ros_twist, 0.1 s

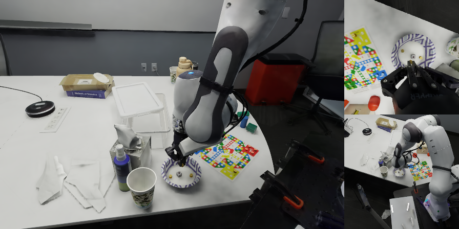R 470 144 57, 0 1 -100, 30 95 0, 11. Camera 167 515 590, 58 -59 -56, -70 -72 4

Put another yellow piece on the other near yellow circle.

twist: {linear: {x: -0.165, y: -0.156, z: -0.007}, angular: {x: -0.05, y: 0.27, z: 0.90}}
gripper: {position: 0.000}
